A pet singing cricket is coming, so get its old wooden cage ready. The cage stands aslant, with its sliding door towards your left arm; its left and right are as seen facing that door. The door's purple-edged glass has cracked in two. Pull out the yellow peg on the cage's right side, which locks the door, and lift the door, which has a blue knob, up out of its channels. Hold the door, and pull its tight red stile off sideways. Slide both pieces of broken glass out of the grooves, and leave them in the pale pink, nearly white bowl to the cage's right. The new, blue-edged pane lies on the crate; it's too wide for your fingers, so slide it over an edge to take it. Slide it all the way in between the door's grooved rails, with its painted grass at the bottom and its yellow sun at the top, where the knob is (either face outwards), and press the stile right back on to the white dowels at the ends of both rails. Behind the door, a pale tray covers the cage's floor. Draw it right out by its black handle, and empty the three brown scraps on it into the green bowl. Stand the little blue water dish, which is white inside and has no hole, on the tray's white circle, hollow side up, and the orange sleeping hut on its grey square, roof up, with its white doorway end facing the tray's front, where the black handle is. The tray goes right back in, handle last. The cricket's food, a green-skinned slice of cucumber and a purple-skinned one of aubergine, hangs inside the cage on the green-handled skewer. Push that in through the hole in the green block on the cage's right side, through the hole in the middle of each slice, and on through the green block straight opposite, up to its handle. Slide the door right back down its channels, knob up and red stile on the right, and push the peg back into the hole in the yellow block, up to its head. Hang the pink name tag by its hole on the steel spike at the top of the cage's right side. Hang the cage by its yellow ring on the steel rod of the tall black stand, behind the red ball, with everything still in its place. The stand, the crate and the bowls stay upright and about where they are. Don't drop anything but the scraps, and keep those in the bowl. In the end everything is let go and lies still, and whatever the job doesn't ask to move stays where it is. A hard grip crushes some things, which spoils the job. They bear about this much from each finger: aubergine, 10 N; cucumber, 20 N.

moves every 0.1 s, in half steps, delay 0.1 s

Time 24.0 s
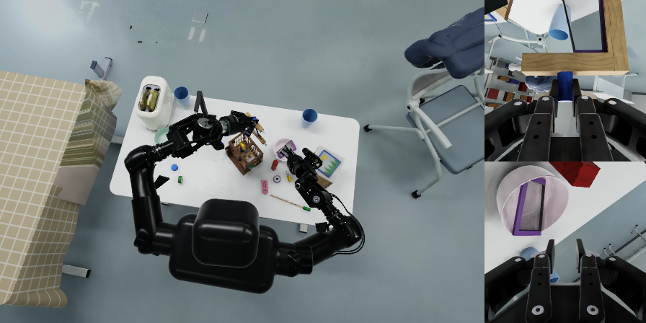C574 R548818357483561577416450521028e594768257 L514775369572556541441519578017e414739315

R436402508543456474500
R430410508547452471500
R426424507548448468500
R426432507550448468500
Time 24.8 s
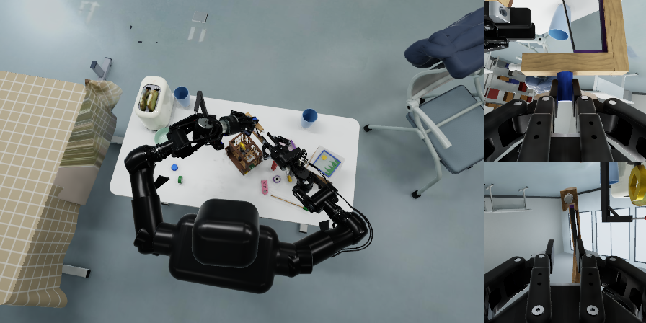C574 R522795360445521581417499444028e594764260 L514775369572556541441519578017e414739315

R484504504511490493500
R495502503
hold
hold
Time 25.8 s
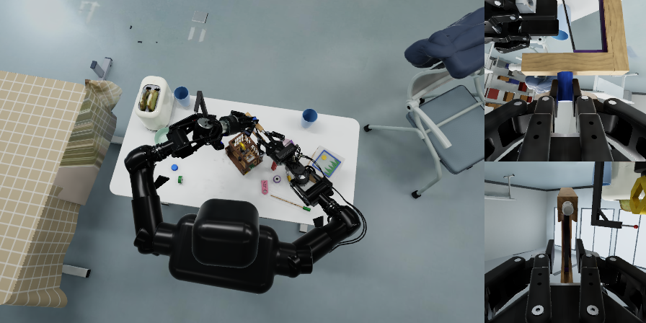C574 R516797367442519579420505440028e589767267 L514775369572556541441519578017e414739315

R477504526
R487502513
R495502505500500500483
R496502501500500500483
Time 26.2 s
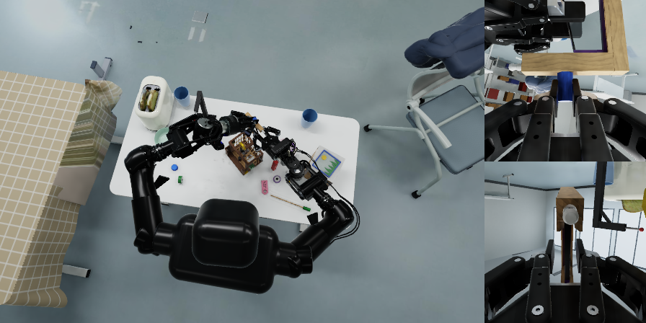C574 R513797371442519579420505440021e586768271 L514775369572556541441519578017e414739315

R498500500500500500479
R500500500500500500487
R500500500500500500494
R500500500500500500494
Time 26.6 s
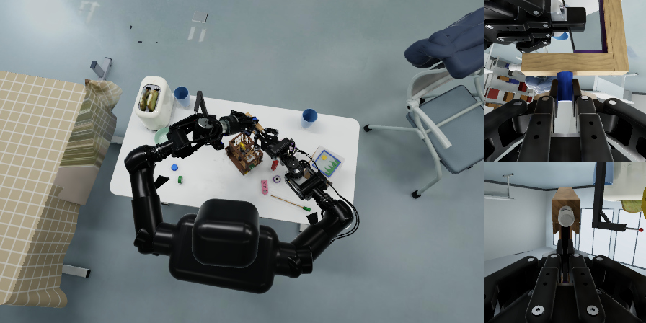C574 R513797371442519579420505440007e587768270 L514775369572556541441519578017e414739315

R500500500500500500494
hold
R515494478
R531490458
R541488446
R544486443
R546486442
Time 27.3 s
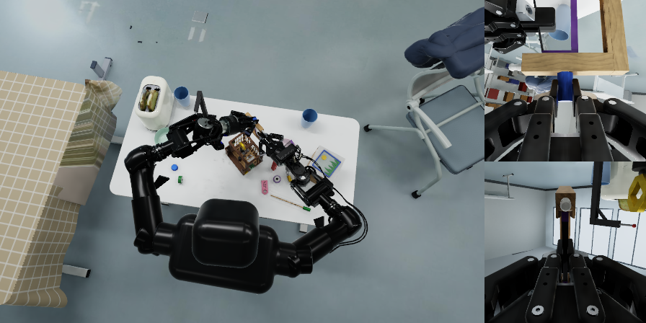C574 R521795360442519579420505440007e594763261 L514775369572556541441519578017e414739315

R546486440
R544488443
R543490445498502502494
R539516475485518516494
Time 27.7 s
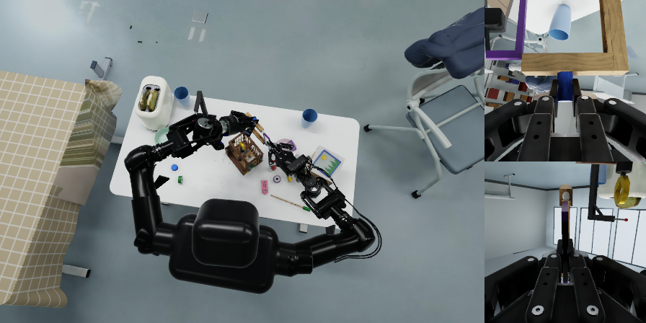C574 R529793350443519580419504441007e599759253 L514775369572556541441519578017e414739315

R537540502473530527494
R535560519465540535494
R537570526460548542494
R537576528459548544494
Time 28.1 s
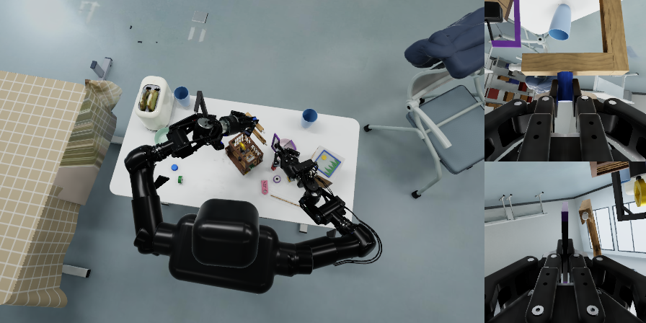C574 R539806353465530589409466476007e597764251 L514775369572556541441519578017e414739315

R540574530459548544494
R540572532459550544494
R538572532459550544494e466552520
R536568531462548541494e465548524
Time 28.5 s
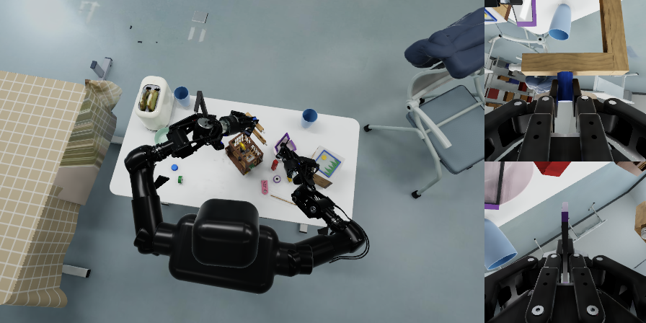C574 R547820359483547586421441517007e593772254 L514775369572556541441519578017e414739315

R535566529464546541494
R526546525474534531494
R519528520482524520494
R507512511492512510494
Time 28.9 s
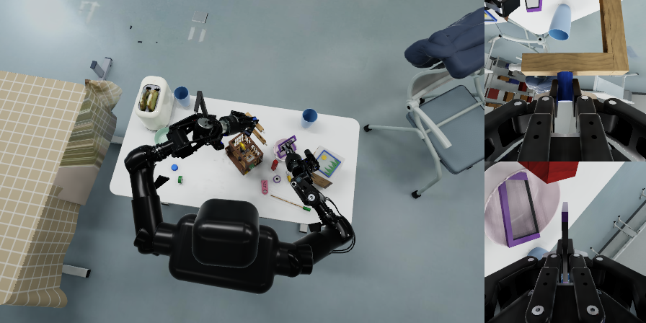C574 R553832363493563577446432550007e587778259 L514775369572556541441519578017e414739315

R501500506
R498496502e505492503
R500496502
R500496502
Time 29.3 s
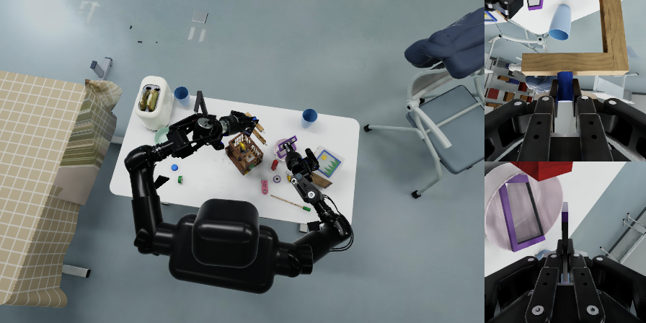C574 R553832364493563577447432551007e586778260 L514775369572556541441519578017e414739315

R498496502
hold
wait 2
R500518500
R500536500
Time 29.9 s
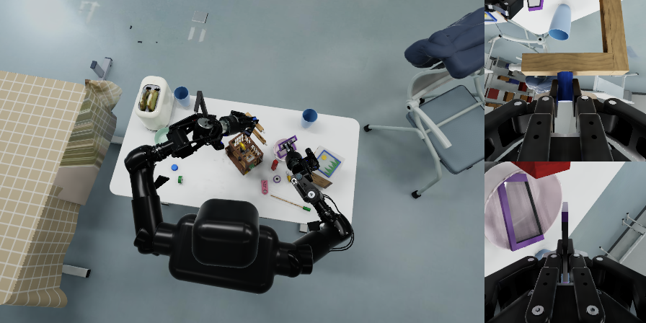C574 R553833365493562578447431549007e586779260 L514775369572556541441519578017e414739315

R501548496
R501548496
R502540498
R501536496
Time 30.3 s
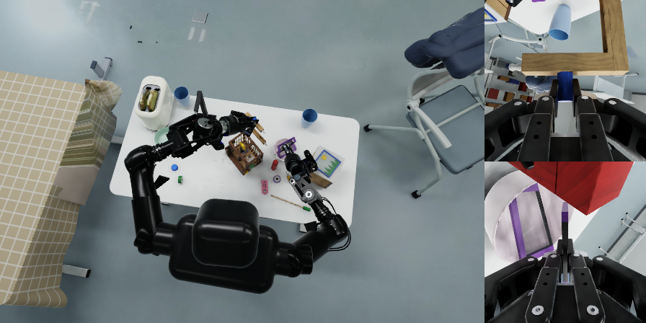C574 R553841364493562578447431550007e583781260 L514775369572556541441519578017e414739315

R502524498
R502518498
R502510498498500500514
R500506498498500500514
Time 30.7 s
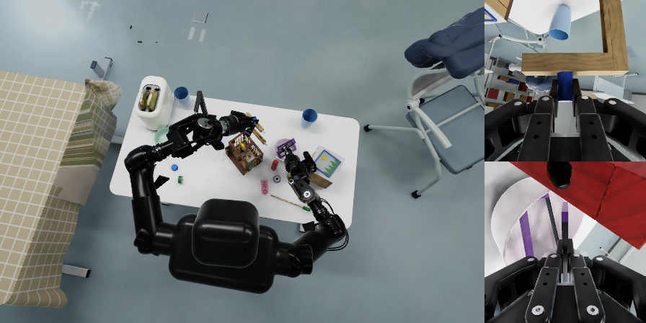C574 R553843364493562578447432550013e582782261 L514775369572556541441519578017e414739315

R502504498500500500511
R502504498
R503504497e505492503
R503504497e505492505
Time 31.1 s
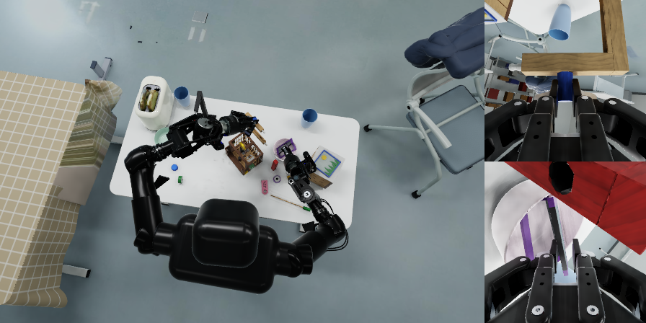C574 R553844364492563578447431550019e583782261 L514775369572556541441519578017e414739315

hold
hold
hold
hold
R503480485
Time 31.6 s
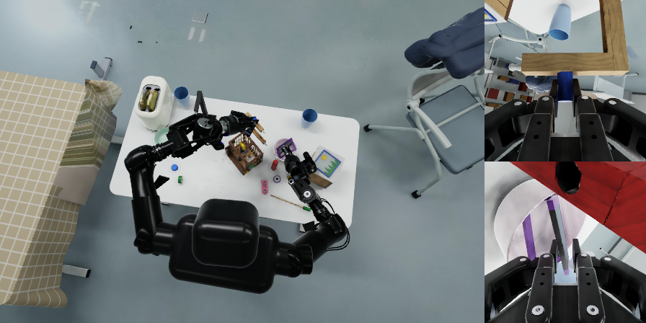C574 R553843363493562578447432550019e585780260 L514775369572556541441519578017e414739315

R504460472
R505448466
R506444464498500498500
R522432472489498486531
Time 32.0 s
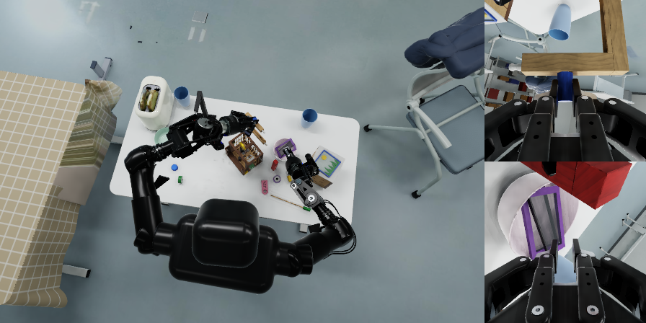C574 R554834358493563577446432551019e589774258 L514775369572556541441519578017e414739315

R537422481480498476531
R562416494478496468519e539356553
R581426494477496462500e527308564
R616432494478498456500e506318546
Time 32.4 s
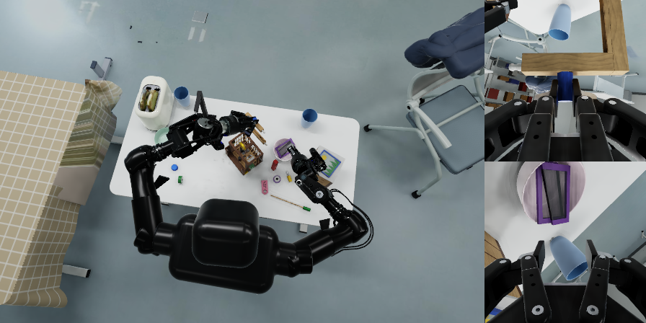C574 R567821353508578563432458560050e594751264 L514775369572556541441519578017e414739315

R624436494476498456500e486352528
R624454494479498462500
R617468492480498466500
R615490484479500470500e484456510
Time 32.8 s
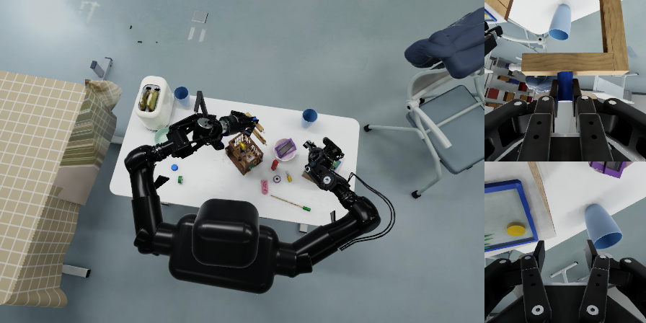C574 R589813351526582551424485563050e594731269 L514775369572556541441519578017e414739315

R608498488482500473500
R573516489488500482500
R544530494494500491500
R517544492
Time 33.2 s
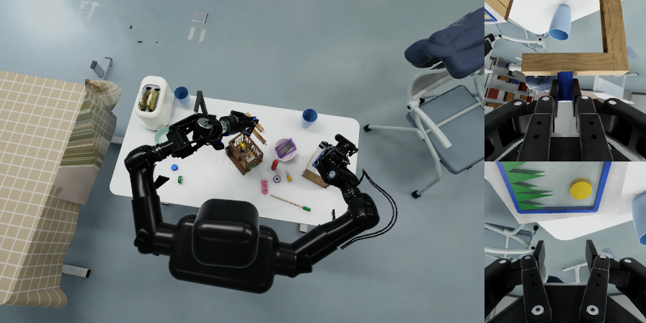C574 R605816350537582544423501563050e591728271 L514775369572556541441519578017e414739315

R507546494e483502524
R499528496e484494520
R504504499
hold
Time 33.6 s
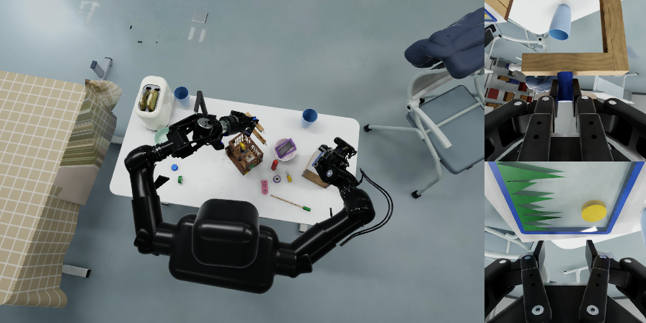C574 R605821349537583543423501563050e590729273 L514775369572556541441519578017e414739315

hold
hold
R500506500
R500512500
R500512498
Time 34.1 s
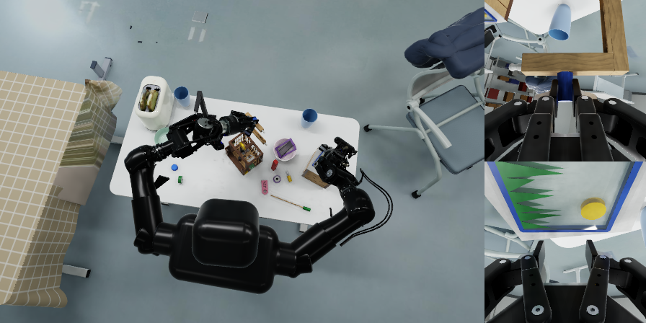C574 R605822349537582543423501563050e589729274 L514775369572556541441519578017e414739315

R502512498e487492513
R500512498e484490518
R500510500
R500510502
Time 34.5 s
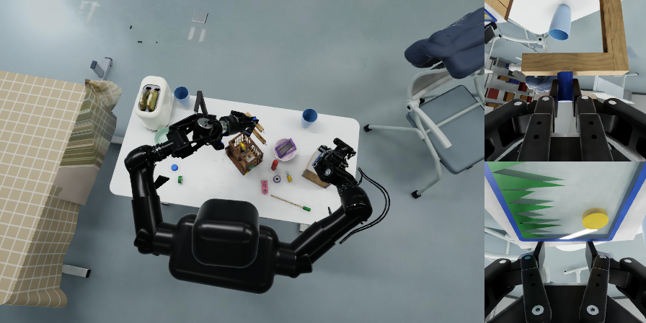C574 R605824350537582544423501563050e588728276 L514775369572556541441519578017e414739315

R500500500
R500500500500500500500
hold
hold
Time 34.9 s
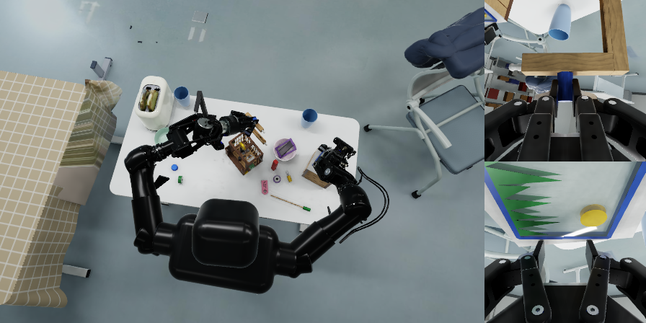C574 R606824350537582544423501564050e587728276 L514775369572556541441519578017e414739315

R491502486
R480502476
R477500470
R476502468
R478502468e490474502
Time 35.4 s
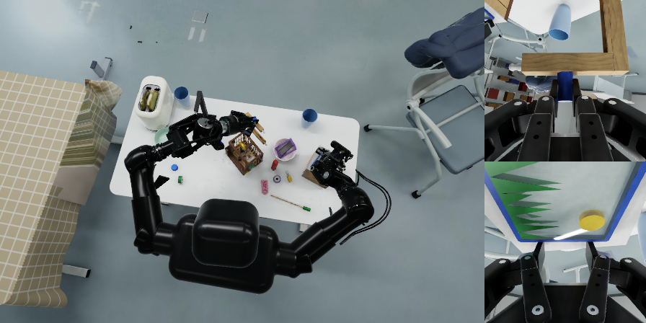C574 R601824344537582544423501564050e588725275 L514775369572556541441519578017e414739315

R476502467e485470506
R477500470
R478500474
R487500480
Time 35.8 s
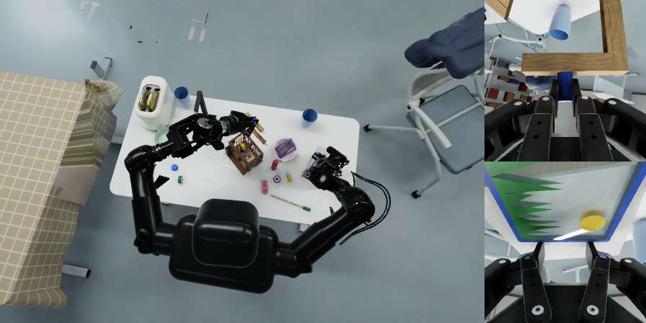C574 R597824340537582544423501563050e586722275 L514775369572556541441519578017e414739315

R491502486e484482510
R496502491e482484512
hold
hold
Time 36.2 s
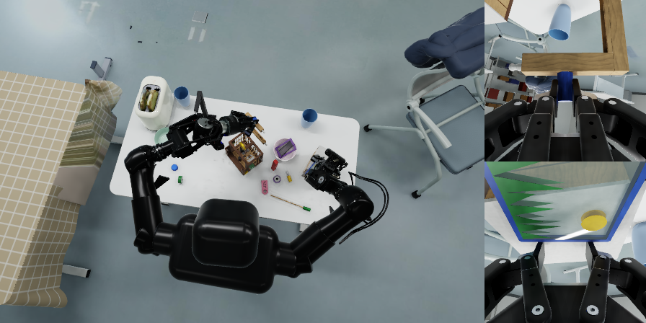C574 R596824338537582544423501564050e585719275 L514775369572556541441519578017e414739315

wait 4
R501472504498500500500
R504442507
R491438506511502512486
R474452496522506524486e519470448
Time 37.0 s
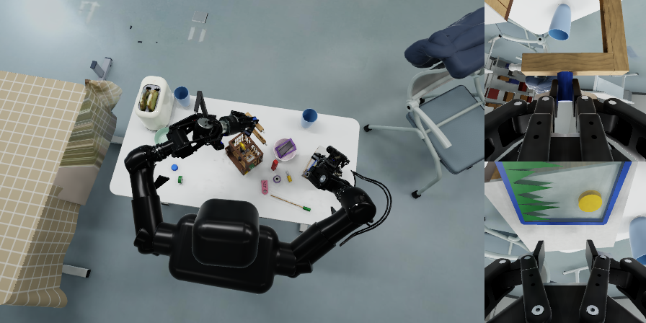C574 R595815339534582545423497563045e587716270 L514775369572556541441519578017e414739315

R447470483538510541491e542494425
R429480475551512552500
R422490462555512559500
R423492460553512560500
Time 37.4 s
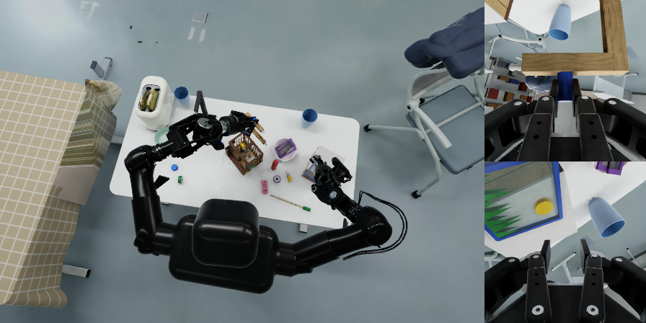C574 R581810336510569571436450558037e595719256 L514775369572556541441519578017e414739315

R427494459551514560500
R429496459551514560500
R429500457552514558500
R426502455555514559500e518686416
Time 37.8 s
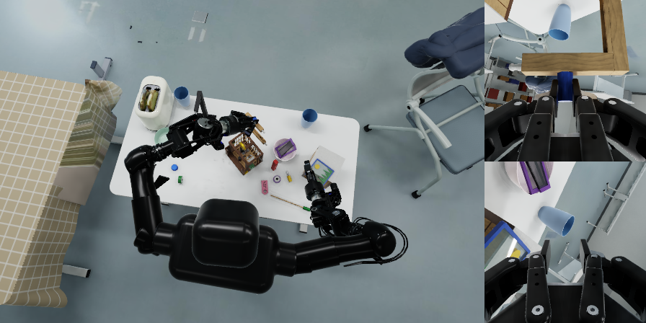C574 R564806330492538592470411534037e601737248 L514775369572556541441519578017e414739315

R450512450554526555500e492726356
R480518441558542555500e446756299
R537538430555564543500e398758269
R598562416548586532500e346748246
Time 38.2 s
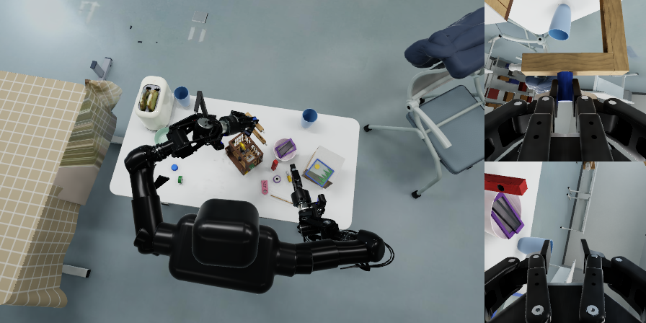C574 R549807328485517597490402516037e597760238 L514775369572556541441519578017e414739315

R659590404534606515500e306714251
R699618393516616500500e273672279
R681620395499600496500e296610341
R622600415491570496500e346558416
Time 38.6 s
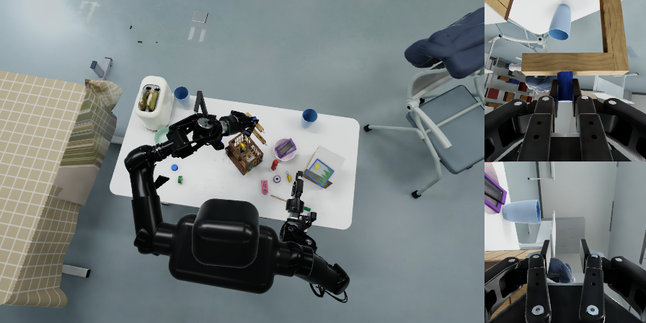C574 R571819318536499593500400499037e576787214 L514775369572556541441519578017e414739315

R545546463494528499500
R509508494
R503504497
R502502498
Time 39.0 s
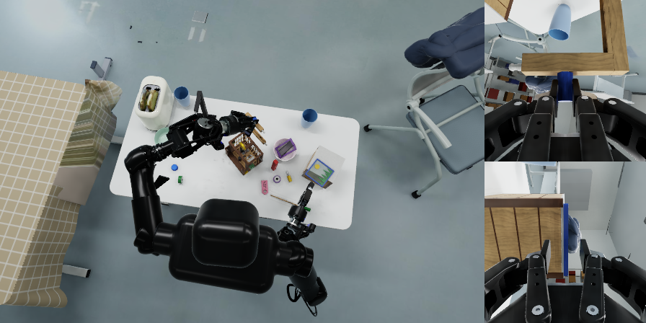C574 R577825313547502588500400503037e562794207 L514775369572556541441519578017e414739315

R502502498
R502504498
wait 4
R512500516
R524500533
R525496537e488516519
R518496533e476516514
R515500519
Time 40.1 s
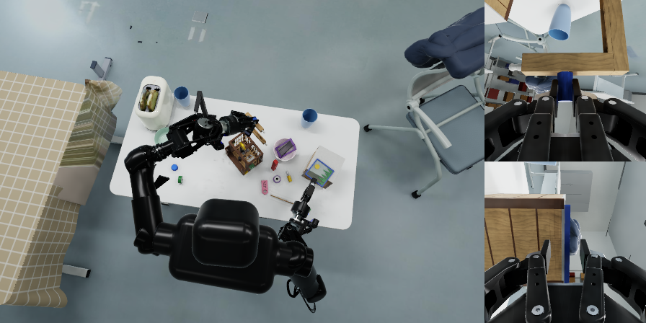C574 R581825319547502588499400503037e562795209 L514775369572556541441519578017e414739315

R507498513
R504498507502500500474
R501498504502500502474e486506501
R500498502502500502484e485504499
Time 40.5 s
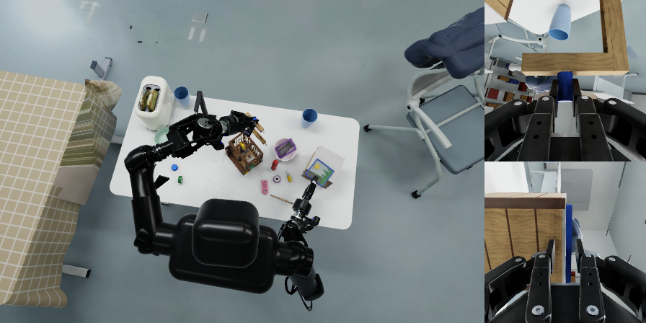C574 R582824321547501588499400501012e560796210 L514775369572556541441519578017e414739315

hold
hold
hold
hold
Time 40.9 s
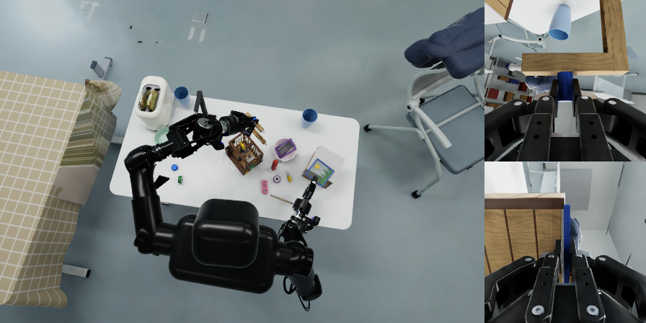C574 R582825321547501588500400502011e559796210 L514775369572556541441519578017e414739315

R500500502500500500489
R500498502500500500489
R500502500500500500494
R500502500500500500494
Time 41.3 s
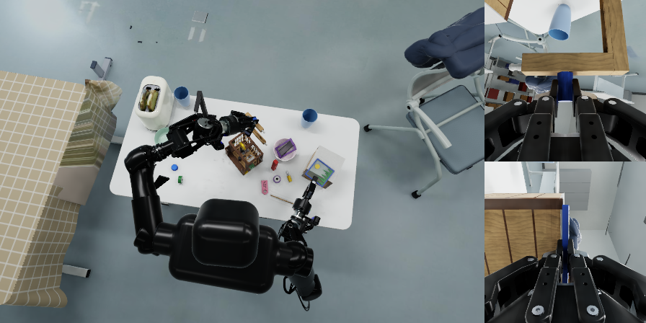C574 R582824321547501588499400501007e559795209 L514775369572556541441519578017e414739315

R500502500500500500494
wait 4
R494482491
R490462484
R476448493500490516494
R463450506499480533494e503474458
R446444516499468551494e511468460
